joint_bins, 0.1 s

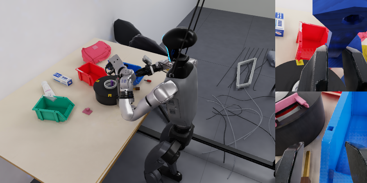R joints -10 -33 -14 -32 44 55 17, 305 -131 92, 78 52 -34, 49 -85 -18, 39. L joints -51 31 -9 -33 -90 45 60, 354 52 240, 94 -33 -12, -28 -91 29, 14. Camera -285 827 881, 40 -66 -64, -85 -52 0

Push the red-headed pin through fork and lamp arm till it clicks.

146 136 130 118 117 120 119 124 128 128 128 128 128 128 128 0
